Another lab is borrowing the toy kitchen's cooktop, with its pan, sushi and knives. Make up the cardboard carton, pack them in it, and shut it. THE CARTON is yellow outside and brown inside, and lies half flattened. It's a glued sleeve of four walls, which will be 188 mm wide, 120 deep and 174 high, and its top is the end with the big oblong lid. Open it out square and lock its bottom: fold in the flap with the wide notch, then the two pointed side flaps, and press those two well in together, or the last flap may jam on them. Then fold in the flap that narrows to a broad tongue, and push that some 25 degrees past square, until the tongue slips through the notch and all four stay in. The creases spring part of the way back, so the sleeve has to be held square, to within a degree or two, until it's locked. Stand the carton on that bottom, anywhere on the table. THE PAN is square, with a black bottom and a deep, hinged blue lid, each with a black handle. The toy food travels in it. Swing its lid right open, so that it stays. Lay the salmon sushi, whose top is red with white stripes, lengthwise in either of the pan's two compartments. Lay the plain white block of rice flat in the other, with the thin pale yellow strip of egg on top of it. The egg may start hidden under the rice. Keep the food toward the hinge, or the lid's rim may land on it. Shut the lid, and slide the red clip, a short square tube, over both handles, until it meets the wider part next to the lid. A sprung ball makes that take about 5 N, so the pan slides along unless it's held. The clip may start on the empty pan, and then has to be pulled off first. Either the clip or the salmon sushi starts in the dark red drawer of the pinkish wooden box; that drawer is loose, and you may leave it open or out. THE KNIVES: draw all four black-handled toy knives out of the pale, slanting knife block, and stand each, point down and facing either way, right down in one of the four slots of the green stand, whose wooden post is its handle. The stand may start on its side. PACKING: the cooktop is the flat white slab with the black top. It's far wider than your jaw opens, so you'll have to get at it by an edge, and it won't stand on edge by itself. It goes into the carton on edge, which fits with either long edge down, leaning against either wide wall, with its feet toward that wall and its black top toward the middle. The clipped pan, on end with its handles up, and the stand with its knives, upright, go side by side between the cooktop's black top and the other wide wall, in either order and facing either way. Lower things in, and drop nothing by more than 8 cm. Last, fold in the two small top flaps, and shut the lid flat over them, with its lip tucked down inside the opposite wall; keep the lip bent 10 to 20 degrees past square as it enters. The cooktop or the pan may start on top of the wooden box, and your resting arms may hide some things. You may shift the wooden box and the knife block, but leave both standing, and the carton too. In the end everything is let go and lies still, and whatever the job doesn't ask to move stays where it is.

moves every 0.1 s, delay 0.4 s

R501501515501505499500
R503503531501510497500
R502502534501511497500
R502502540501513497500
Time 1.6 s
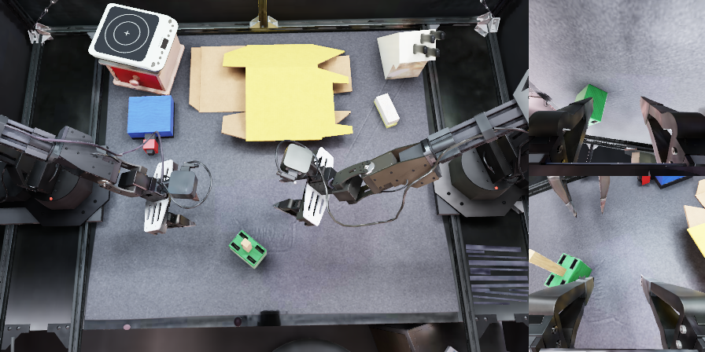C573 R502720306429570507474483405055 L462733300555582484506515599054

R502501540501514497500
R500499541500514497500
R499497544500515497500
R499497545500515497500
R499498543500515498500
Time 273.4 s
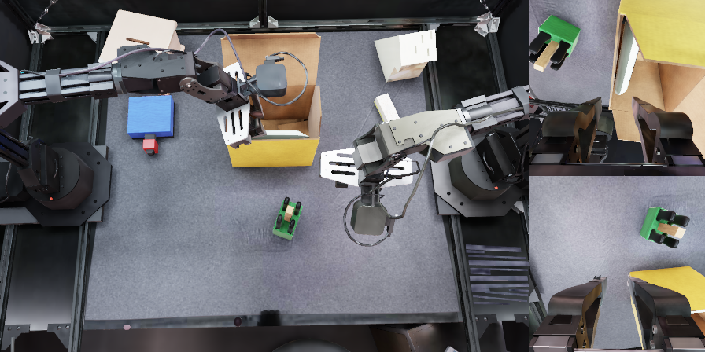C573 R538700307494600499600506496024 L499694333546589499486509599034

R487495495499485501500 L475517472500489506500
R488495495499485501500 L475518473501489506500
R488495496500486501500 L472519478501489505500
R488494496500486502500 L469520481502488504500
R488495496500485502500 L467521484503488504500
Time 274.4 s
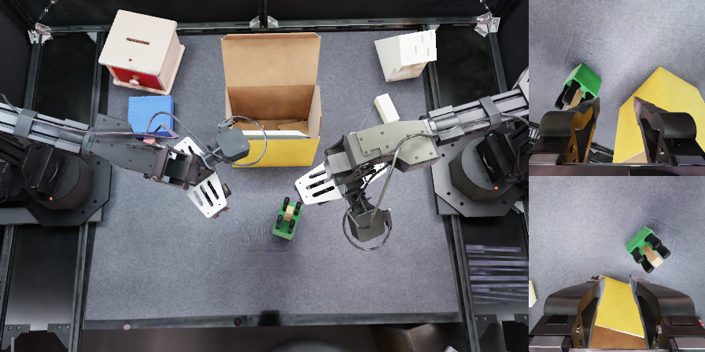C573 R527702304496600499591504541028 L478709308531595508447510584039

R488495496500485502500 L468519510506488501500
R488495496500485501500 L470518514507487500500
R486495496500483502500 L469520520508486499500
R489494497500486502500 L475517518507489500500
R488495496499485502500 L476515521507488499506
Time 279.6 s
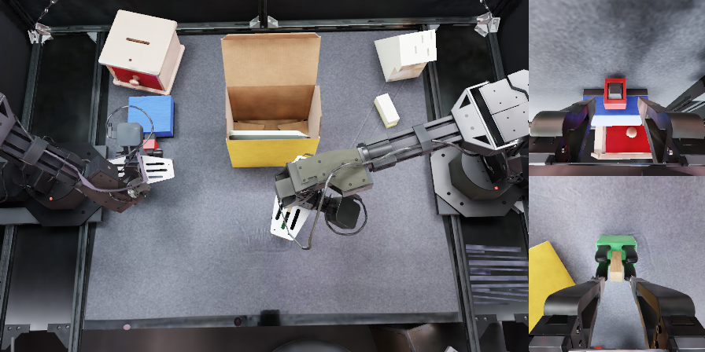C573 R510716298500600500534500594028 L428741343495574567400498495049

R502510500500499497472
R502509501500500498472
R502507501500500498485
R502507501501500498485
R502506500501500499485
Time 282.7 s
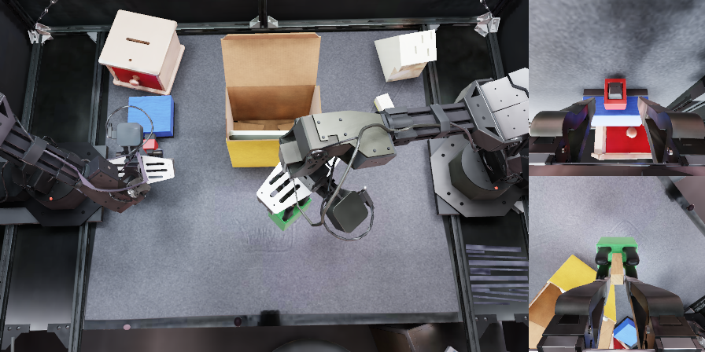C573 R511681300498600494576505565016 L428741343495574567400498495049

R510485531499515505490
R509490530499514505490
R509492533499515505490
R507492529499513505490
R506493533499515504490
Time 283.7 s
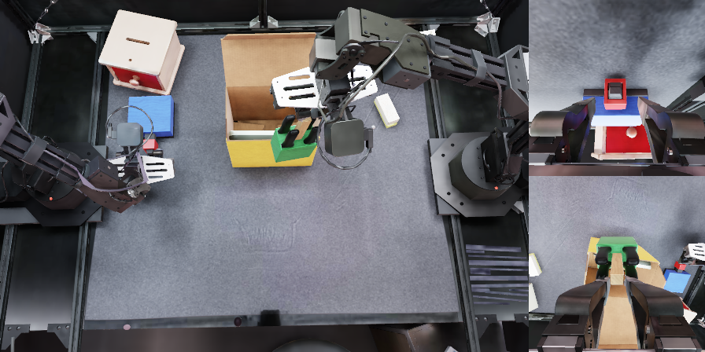C573 R516669329485599496597515519016 L428741343495574567400498495049

R502494530500505503490
R501494524
R500495519
R498495515
R498495513
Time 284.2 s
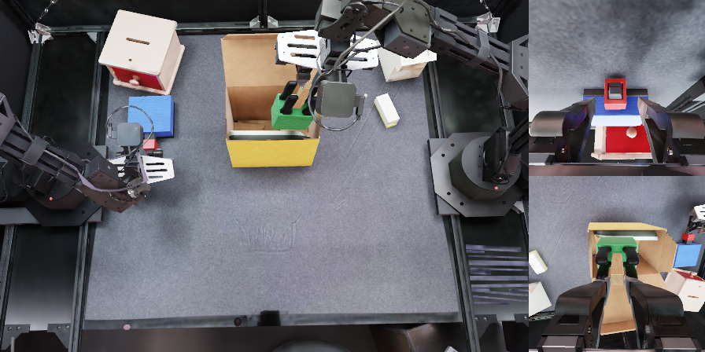C573 R516669344482598498598518503016 L428741343495574567400498495049

R497495511
R497495510
R497495509
R497496509
R498495509
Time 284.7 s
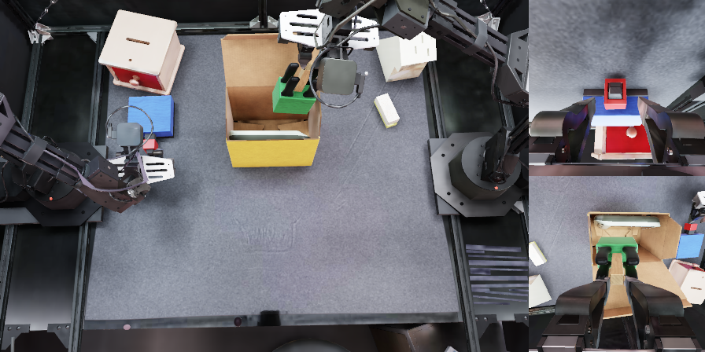C573 R517669351482598498598518502016 L428741343495574567400498495049

R497495506
R497495503
R498495500
R498495500
R498496500
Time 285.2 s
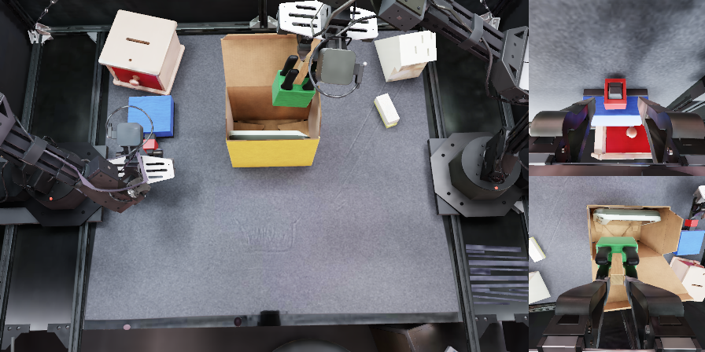C573 R517668355482598498598518502016 L428741343495574567400498495049

R498496501
R498496500
R498497500
R499498500
hold
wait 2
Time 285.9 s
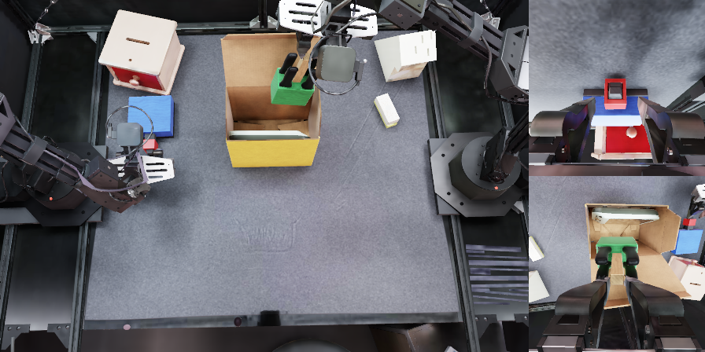C573 R516668355481598498598519502016 L428741343495574567400498495049

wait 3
R497508501500501495490
R494516502500502490490
R493522501500502487490
R493523498500502486490
R496524498500501489490
R498524497500500492490
R501525498500500496490
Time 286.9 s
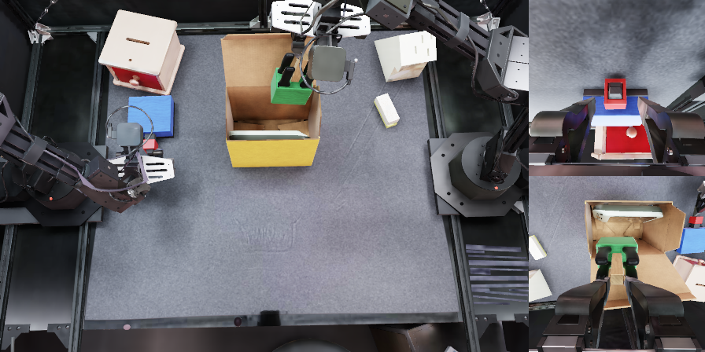C573 R515671357487599498599513501016 L428741343495574567400498495049

R504527497
R506526497
R507521496
R507520497
R507520497
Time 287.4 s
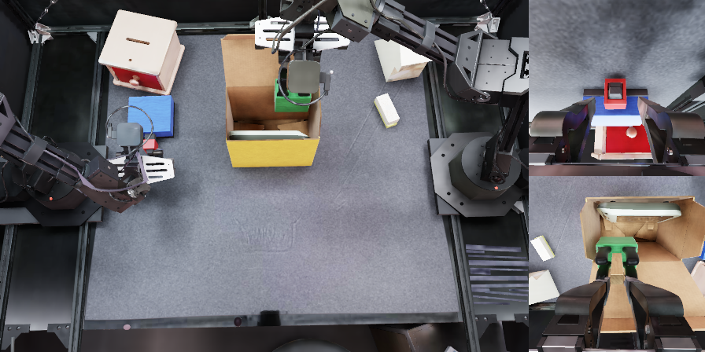C573 R513682357499600498600501500016 L428741343495574567400498495049

R507521497
R507520497
R507520497
R507521497
R507521497
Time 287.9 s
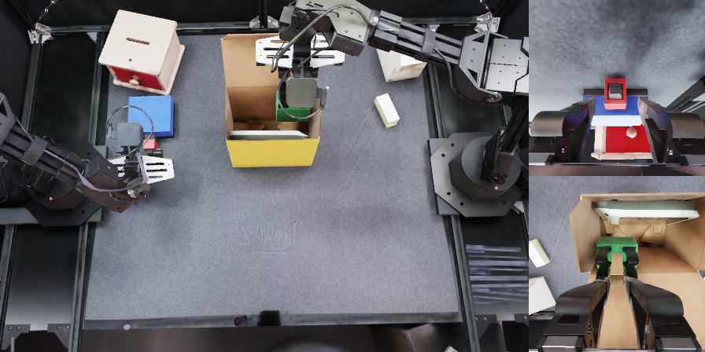C573 R513694357500600498600500500016 L428741343495574567400498495049

R506518497
R506512498
R505507498
R505507498
R504507498
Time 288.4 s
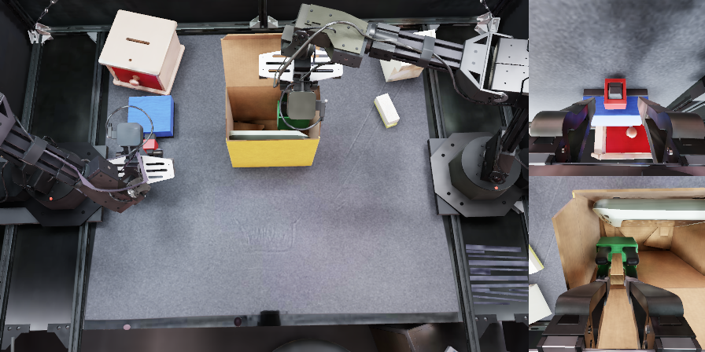C573 R514705357500600498600500500016 L428741343495574567400498495049

R504507498
R504504498
R505506498
R505506498
R505506498
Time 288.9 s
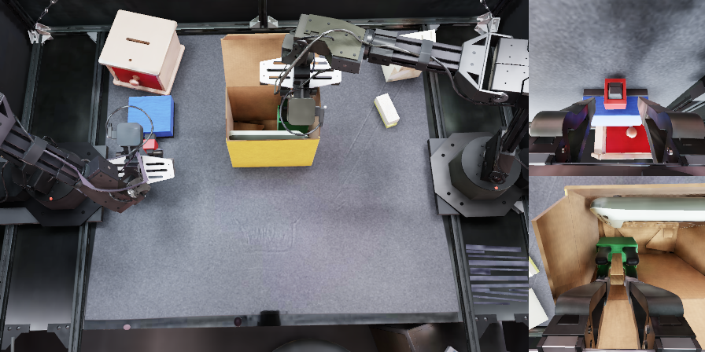C573 R514710357499600498600501500016 L428741343495574567400498495049

R505504497
R503502497
R504502498
R504502498
R504502498
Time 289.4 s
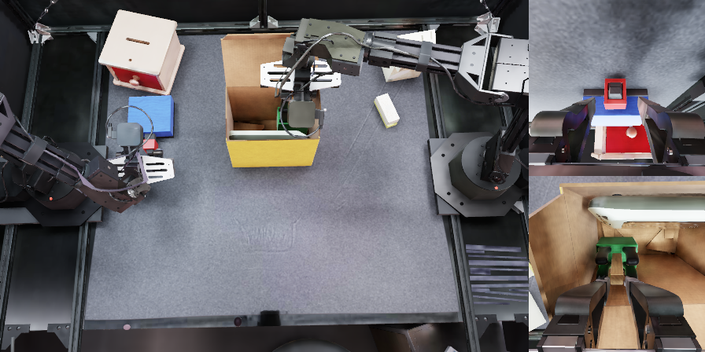C573 R515712357499600498600501500016 L428741343495574567400498495049

R504502498
R504501498
R503503498
R503502499
R502502498
R502502499
R502502498
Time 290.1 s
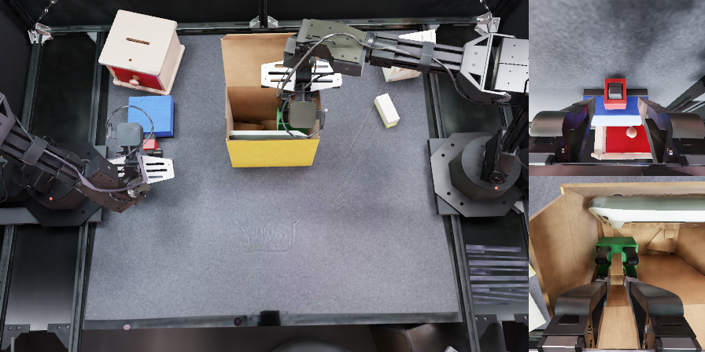C573 R515712357498600499600502500016 L428741343495574567400498495049

R502501500
hold
R502501500
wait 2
R501501499500500499514
R501501501500501499510
R501501500500500499508
R498499500
R497500500
R497499500
R497488500501500504500
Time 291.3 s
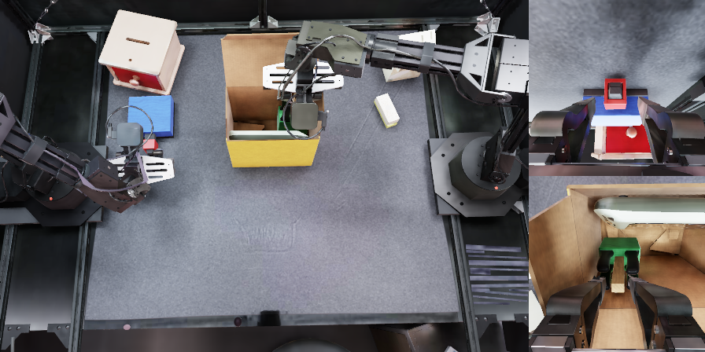C573 R516713356500600499600500500025 L428741343495574567400498495049

R497478500502500507500
R497467501503500509500
R497462501503500510500
R498462500503502510500
R497460500504503511500
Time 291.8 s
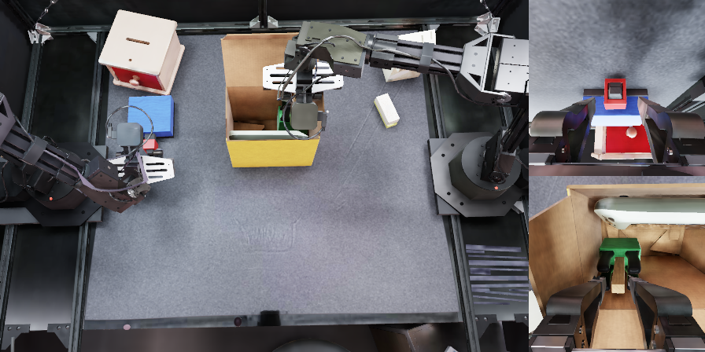C573 R516712356500600499600500500025 L428741343495574567400498495049

R496463495505509512500
R496468492505515512500
R495478483505518511500
R498487478504519509500
R498494473503519508500
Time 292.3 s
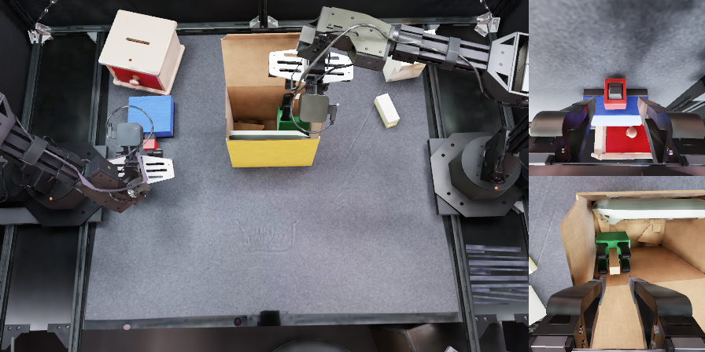C573 R516700356488599503599512497025 L428741343495574567400498495049

R498497473502519509500
R498502473501520509505
R498503473501520509505
R498504472501519509500
R498505471500518510500
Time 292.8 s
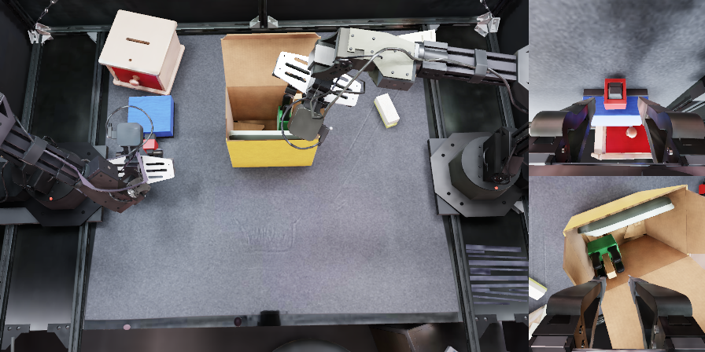C573 R515694347477596513591526468025 L428741343495574567400498495049

R499506471499518511500
R500506472499518512500
R502505472498517513500
R502506472497517513500
R503506471496516514500 L500505504
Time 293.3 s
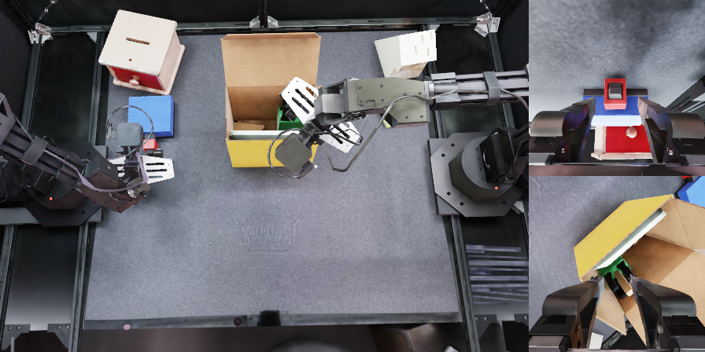C573 R514697334470593521572536441030 L428741343495574567400498495049

R504506472495516514500 L500510508
R506506472494514514505 L500512511
R507506471493514514505 L500513512
R508506471492513515500 L500510509
R509506472492513515500 L500507506
